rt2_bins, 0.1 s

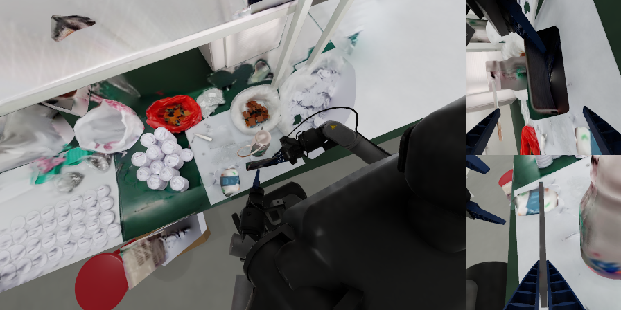R 217 -3 77, 0 83 -55, 92 -22 -33, 7. L 178 112 123, 68 -56 -46, -41 22 -88, 100. Camera 168 230 839, 21 -10 -97, -44 -90 0

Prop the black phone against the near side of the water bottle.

0 134 120 122 127 122 138 255 128 129 129 128 128 128 0
